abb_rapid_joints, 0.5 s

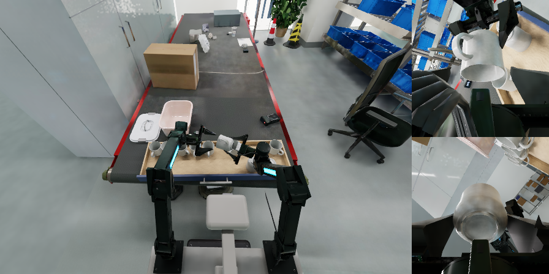R joints 6 118 62 58 -58 -30, 475 -48 238, 44 90 2, -76 38 -53, 75. L joints -5 123 107 -41 67 -61, 473 41 266, 13 -94 -32, -48 23 -85, 85. Camera -66 53 959, 64 3 -77, 1 -100 -3
T_ROB_R: MoveAbsJ [5.8,117.6,62.3,57.8,-58.4,-29.8], vmax, fine, tool0;
T_ROB_R: g_MoveTo 75.1;
T_ROB_L: MoveAbsJ [-4.8,123.0,107.1,-40.7,67.4,-61.4], vmax, fine, tool0;
T_ROB_L: g_MoveTo 85.0;

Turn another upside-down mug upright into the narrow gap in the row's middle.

T_ROB_R: MoveAbsJ [5.8,117.6,62.5,58.5,-58.8,-29.5], vmax, fine, tool0;
T_ROB_R: g_MoveTo 33.7;
T_ROB_L: MoveAbsJ [-4.8,123.0,107.1,-40.7,67.3,-61.4], vmax, fine, tool0;
T_ROB_L: g_MoveTo 86.0;
